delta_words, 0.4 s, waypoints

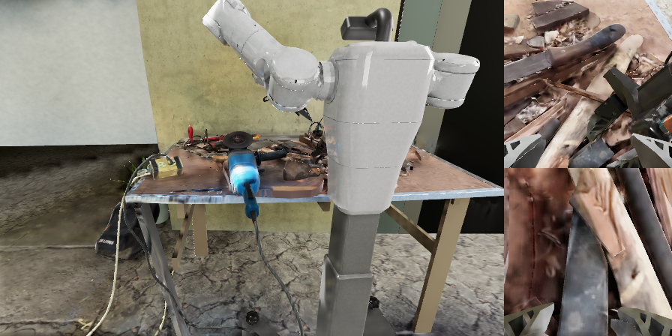R 285 357 1104, -12 75 65, 81 -31 50, 42. L 235 179 1123, 71 71 -2, -11 9 -99, 53. Camera 402, 0 33 94, 100 0 0

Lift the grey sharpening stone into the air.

R left 2 down 18 away 16 ccw 1 close 1 L left 1 down 1 tipaway 0 open 1
